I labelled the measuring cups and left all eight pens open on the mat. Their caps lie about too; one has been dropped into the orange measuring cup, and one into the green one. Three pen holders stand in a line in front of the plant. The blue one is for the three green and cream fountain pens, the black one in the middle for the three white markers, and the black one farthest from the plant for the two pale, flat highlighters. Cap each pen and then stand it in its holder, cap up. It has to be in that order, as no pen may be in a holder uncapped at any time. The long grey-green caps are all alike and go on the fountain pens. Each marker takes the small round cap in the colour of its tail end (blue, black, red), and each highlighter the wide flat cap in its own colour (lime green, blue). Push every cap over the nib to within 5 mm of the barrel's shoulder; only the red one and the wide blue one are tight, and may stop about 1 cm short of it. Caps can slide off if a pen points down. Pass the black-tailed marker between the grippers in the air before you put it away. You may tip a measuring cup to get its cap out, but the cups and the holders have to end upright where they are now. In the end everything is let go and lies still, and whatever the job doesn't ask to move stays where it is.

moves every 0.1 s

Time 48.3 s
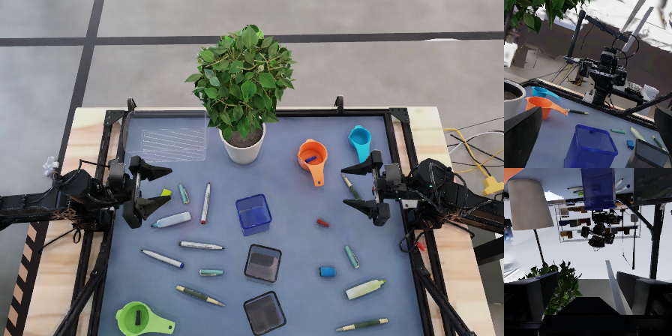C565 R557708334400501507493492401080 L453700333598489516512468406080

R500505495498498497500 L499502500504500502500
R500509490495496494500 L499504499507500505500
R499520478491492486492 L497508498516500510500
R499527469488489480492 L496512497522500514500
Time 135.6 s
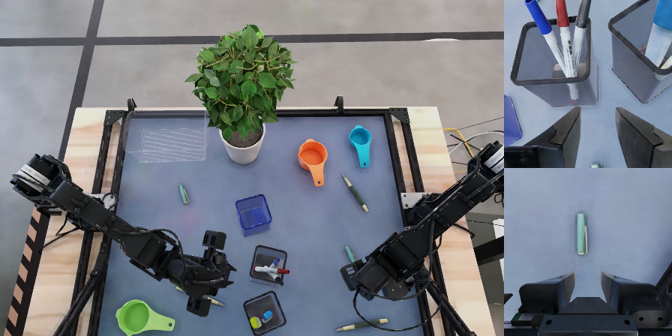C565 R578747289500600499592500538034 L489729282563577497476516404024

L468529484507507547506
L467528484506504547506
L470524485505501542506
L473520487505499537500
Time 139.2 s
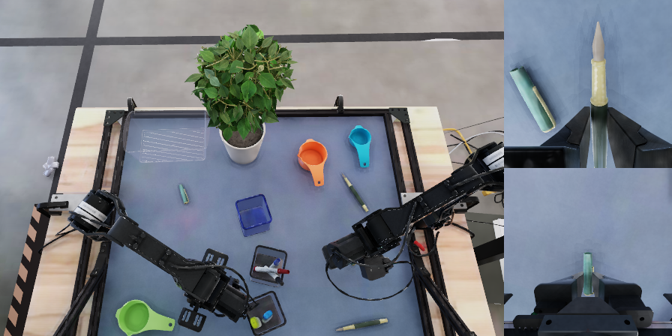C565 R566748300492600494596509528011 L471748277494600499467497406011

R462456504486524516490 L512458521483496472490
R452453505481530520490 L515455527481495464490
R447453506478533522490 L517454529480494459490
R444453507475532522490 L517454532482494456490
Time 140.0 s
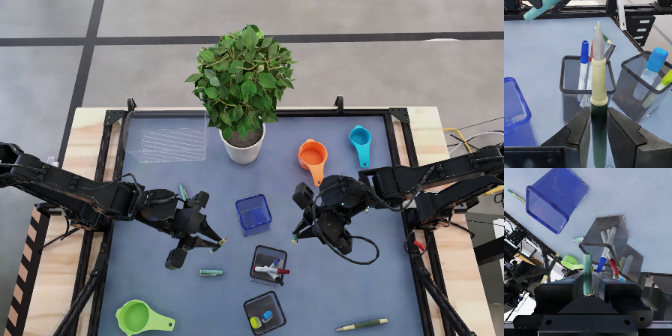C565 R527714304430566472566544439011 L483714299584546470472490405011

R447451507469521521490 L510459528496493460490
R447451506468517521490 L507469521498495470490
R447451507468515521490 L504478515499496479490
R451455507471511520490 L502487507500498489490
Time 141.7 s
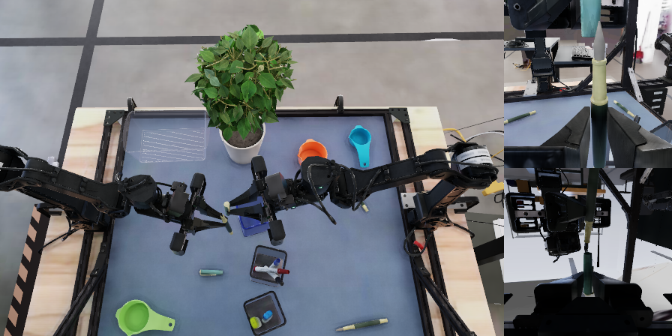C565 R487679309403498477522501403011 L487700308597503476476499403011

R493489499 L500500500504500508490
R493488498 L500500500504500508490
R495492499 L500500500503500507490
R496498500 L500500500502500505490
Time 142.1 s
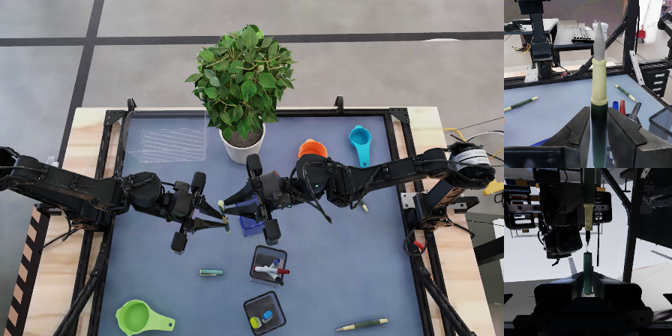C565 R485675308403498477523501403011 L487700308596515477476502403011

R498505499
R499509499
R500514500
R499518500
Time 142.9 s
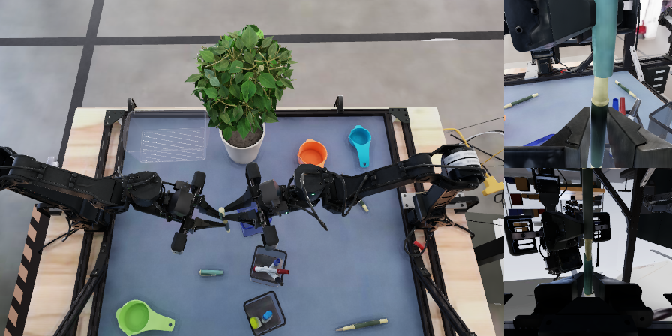C565 R484686308403497477523501403011 L487700308596517477476502403011

R499528500501500496490 L500498500
R500516500 L499504500
R500516500 L500504500
R500514501
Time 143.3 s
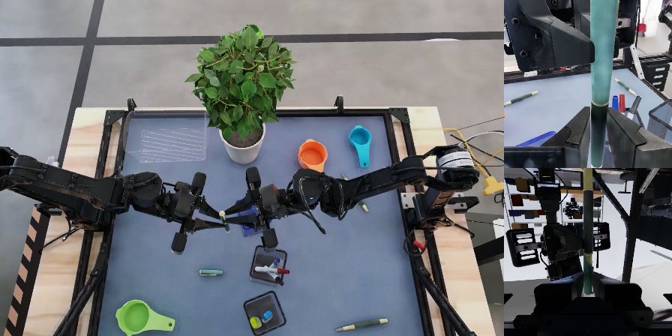C565 R484690308403496477523501403011 L486701308596518477476502403011

R499511501
R500509500
R500507500
R500508500
R500508501
R500508500
R500508500
R500508500
R500508500
R500508501
R500508500
R500508500
R499508500
R500509500
R500508501
R500509500
R500508500
R500506500
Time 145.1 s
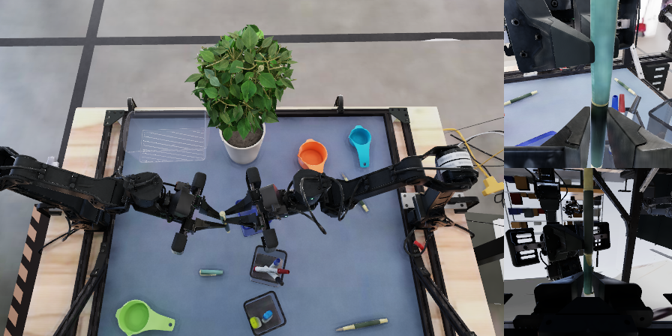C565 R484690308403495477523501403011 L487701308595519477476502403011

R500504501
R500501500
R500499500
R501497500500500499525
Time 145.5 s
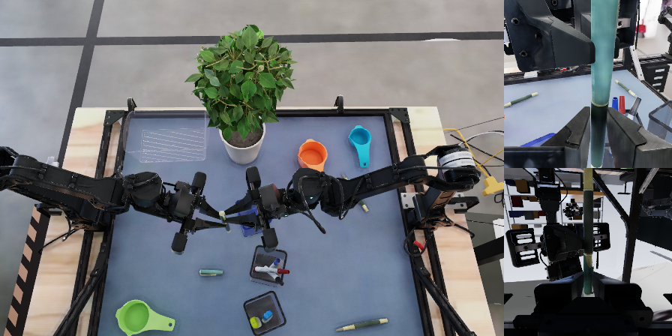C565 R484689308403497477523501403013 L487700308596517477476502403011

R501495501500500499525
R509497502500500498519 L504502501501501501490
R516496505500500498500 L508506503503503503490
R531500509498503492500 L519506506505506504490
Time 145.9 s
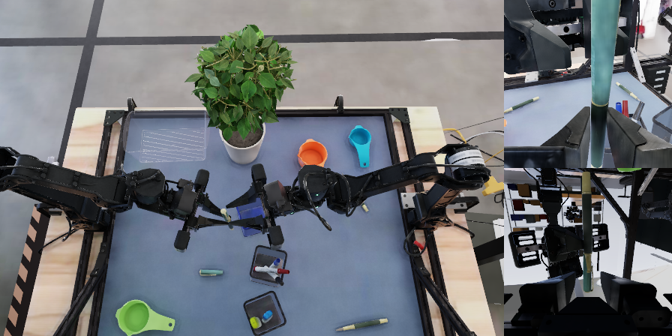C565 R489688309402501478522500402034 L490699310595518475474504404011

R541503514497506486500 L528507509506509505490
R552506519494509478500 L536512512507512505490
R557509522492512472500 L540518514507513505490
R558517525490515467500 L534527512505512504490
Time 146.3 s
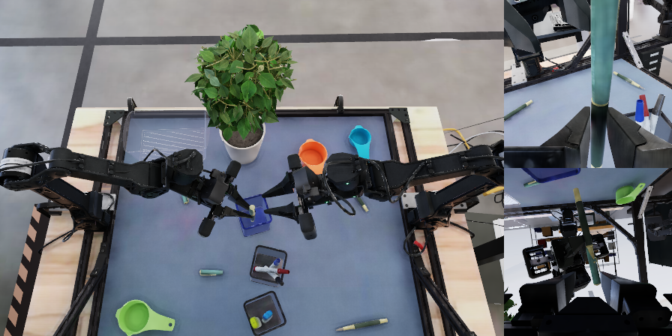C565 R510691317405531490506487401034 L504704315589526463459511409011

R557525526489516465500 L526534511503510503490
R553536528488518465500 L514540508502506502490
R550542528487519466500 L507540507501503501490
R548547527487519466500 L501537505
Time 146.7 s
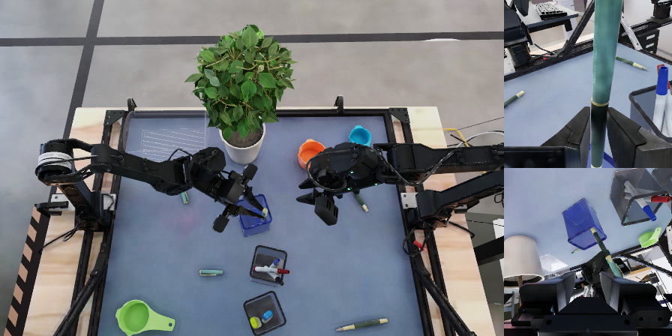C565 R531705328430571503472475407034 L509719318586528457452512413011

R549547528487520466500 L498532504
R548547527486520466500 L497523502
R548547526485521467500 L498517501
R548547526485521467500 L499510500500500501514
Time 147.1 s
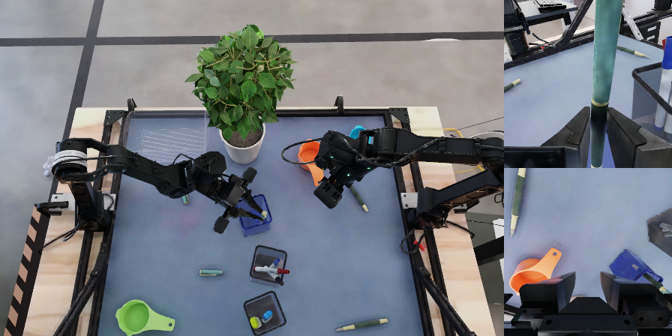C565 R551724339471596500436481425034 L509726319586528457452512413011

R549546526485521468500 L498506500500500501514
R548544525485520469500 L498504500500500501512
R545542523485519470500 L499504500
R536533518487515477500 L499503499
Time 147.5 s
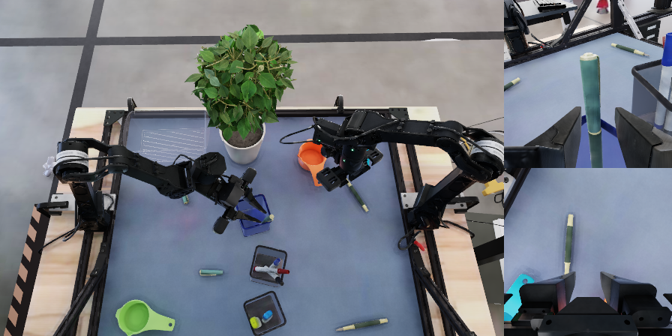C565 R570741349510598483414500449034 L509727319586528457452512413023

R528525514490512482500 L499503499
R516515508495507489500 L499503500
R508508504497503494500 L499503500
R503502501
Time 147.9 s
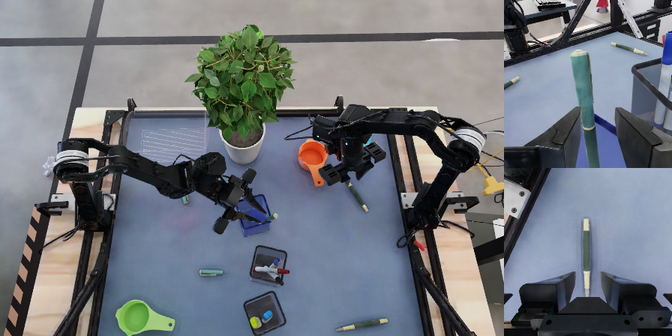C565 R575747352521594475411508456034 L509727319585529457452512413023

hold
hold
hold
L497496502
L494493503
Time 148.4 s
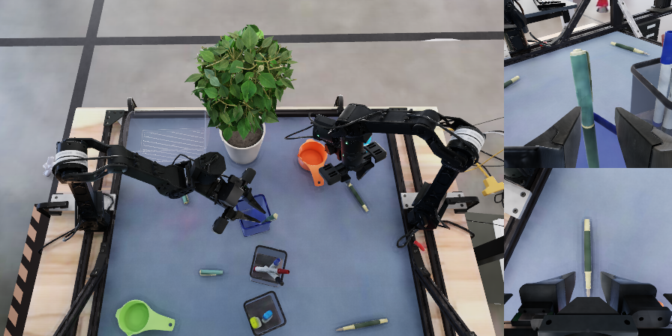C565 R576747352521594474411508456034 L508726319585529457452511413023

L487488506501500501500
L481484508502500502500
L471488512507498505500
L465493515511496509500
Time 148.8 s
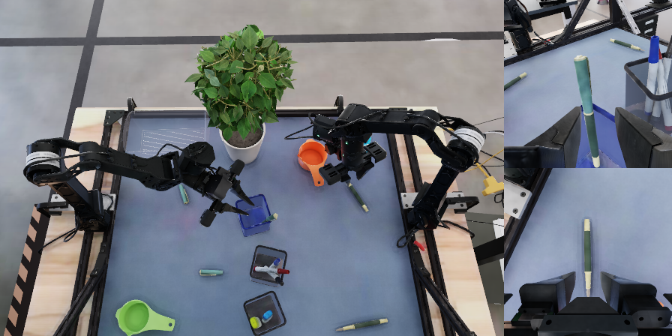C565 R576747352521594474411508456034 L501721322585533458452513413023

L457507516518496515500
L453517517522496520500
L450524517526501525505
L449526518527504527505
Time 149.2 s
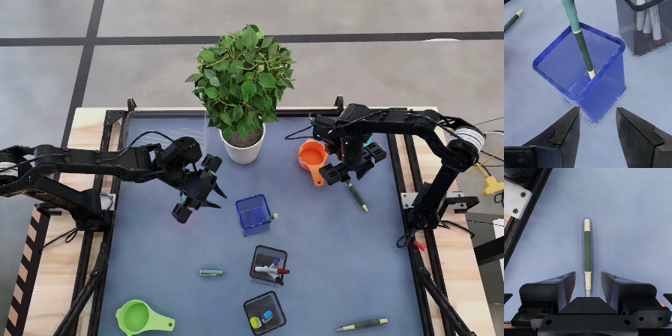C565 R576747352521594474411508456034 L482727329573564475450525417025

L448527518526510530505
L448528518525514532500
L453525522521518532500
L456524525518521533500
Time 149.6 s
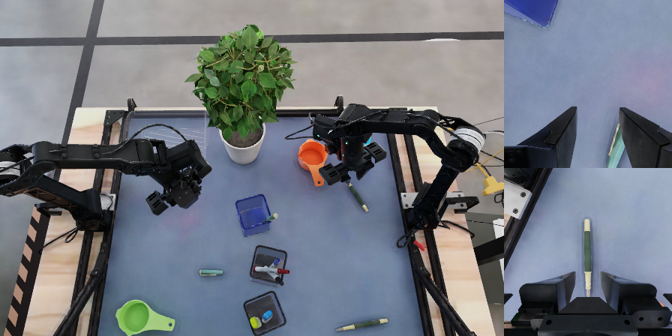C565 R576747352521594474411508456034 L460738338529595493421520443029

L466519524512519527500
L475515521508517522500
L486509515504510514500
L492505509503506508500
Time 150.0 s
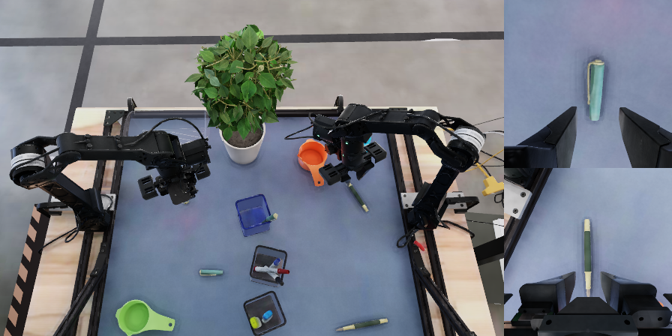C565 R576747352521594474411508456034 L450743345502600500408502461029

L497502504501503503500
hold
hold
hold
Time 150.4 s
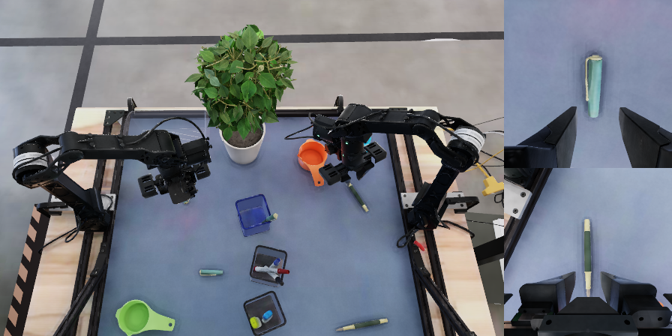C565 R576747352521594474411508456034 L450744346500600501407500463029

hold
R500504500 L500504500
R501507498 L500508500
R502513496 L500515499
R503517495 L500519499500501500500
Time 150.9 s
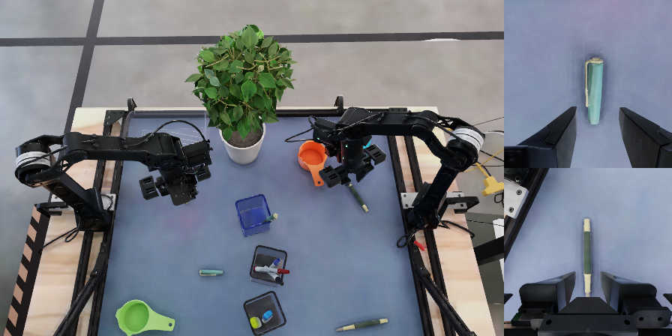C565 R576750351521594474411508456034 L450748346500600500407500463029

R503517495 L501522500
R504517495 L500522500500502500500
R503512496 L500517500
R502507497 L500510500
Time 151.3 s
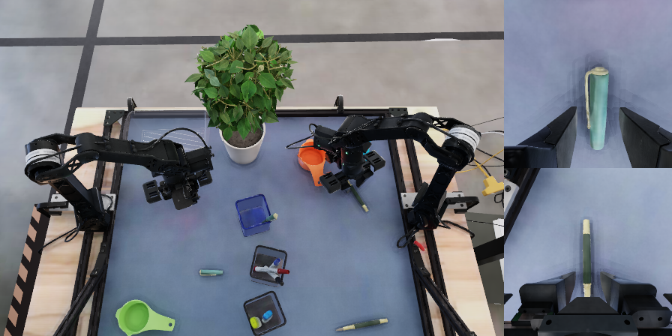C565 R577755349521594474411508456034 L450755346500600501406500465029

R501503499500501500466 L500505500500500500470
R501502499500501500466 L499503500500500500470
R500501500500500500479 L499501500500500500482
R500500500500500500490 L499501500500500500490
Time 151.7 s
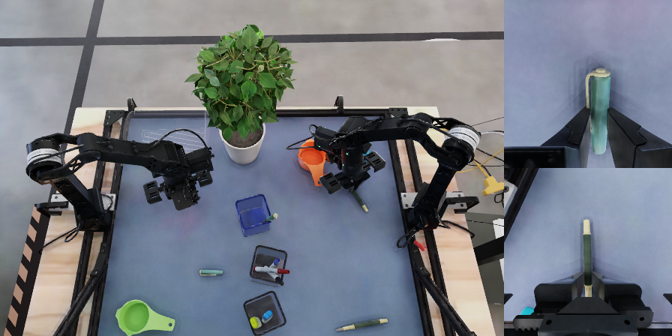C565 R578756349521594474411508456011 L450756346500600501406501465011

R500500500500500500490 L499501500500500500490
R500500500500500500490 L499500500500500500490
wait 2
R499496501 L500496500
R498492502 L500491499
R492482498502496505490 L508480495501496495490
R485475494504492511490 L513472491501493490490
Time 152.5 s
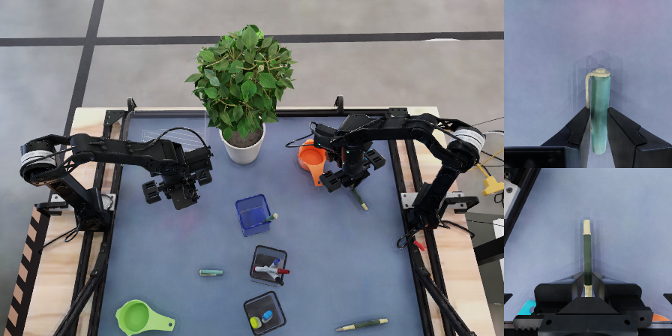C565 R576753349519595476411507455011 L451753345501600501407502464011

R476468487507486519490 L525462483500488482490
R470464481509481525490 L533456479498485476490
R464463473510476530490 L541453472494482471490
R461462468511473534490 L545453469490481468490
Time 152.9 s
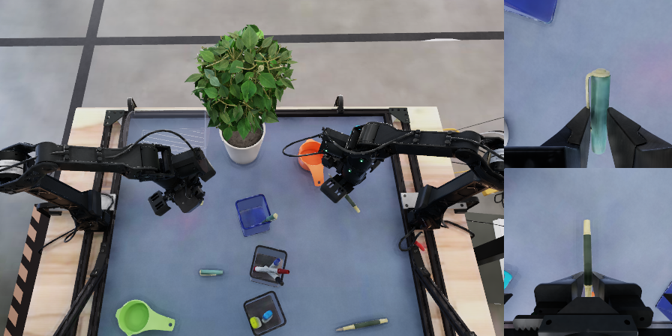C565 R563737340487599490430484430011 L466734335537593502425531442011

R460462466512471536490 L546453467486483467490
R460461466512470536490 L545453467483485467490
R460461466512471536490 L544452467478489468490
R461460465513471536490 L544451468476492469490
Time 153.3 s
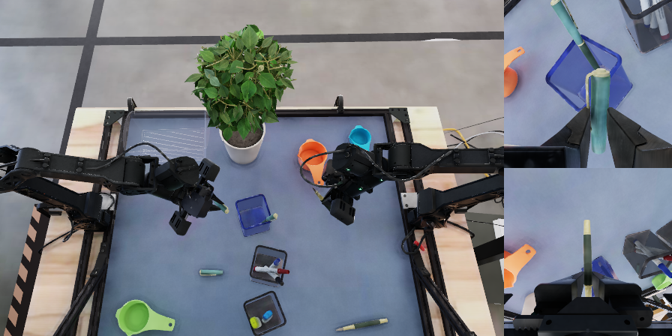C565 R546722327444582491477474406011 L485716322574566492456540420011

R462460464513471537490 L544452468473496471490
R461460465512472538490 L543452466471499472490
R466464469511476535490 L541453468470503474490
R470466471510478532490 L540453468470506476490
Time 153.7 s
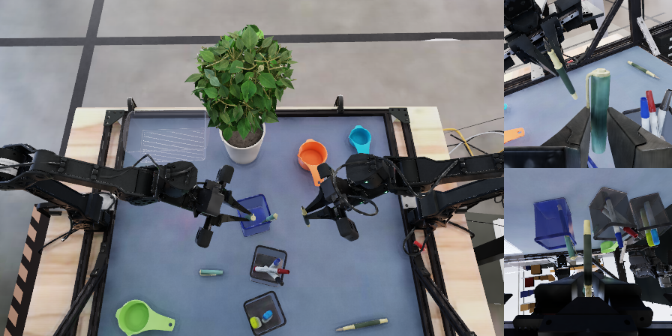C565 R531707313416549475523489403011 L502697310593527475469519407011

R478475478507484524490 L534461474474507481490
R484483484505489517490 L527467477479508485490
R492492492502495508490 L517479486487506491490
R497497498501498503490 L510487492492504495490
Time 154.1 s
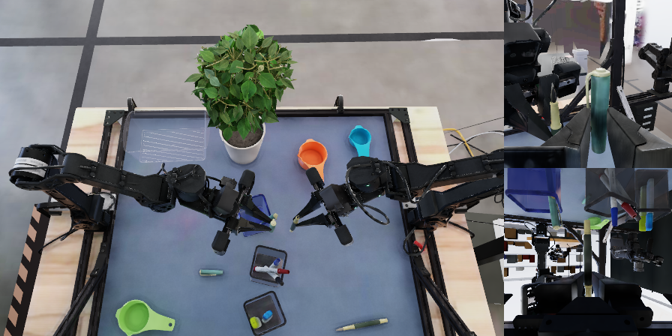C565 R525701308412533466537501407011 L512686302593502463463501407011

L504494497497501498490
L501498498
hold
hold
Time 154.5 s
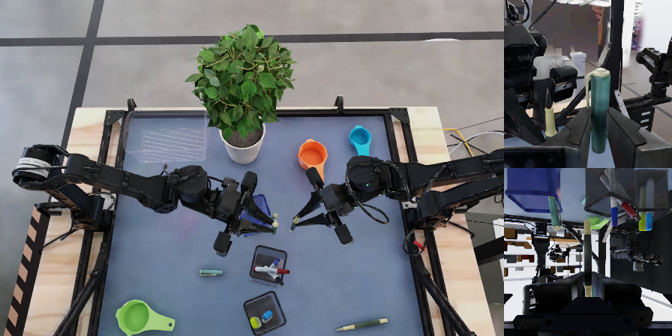C565 R525701308412533466537501407011 L513686301593500462462499407011

hold
L502497501
L505495503
L510490505
L514487507
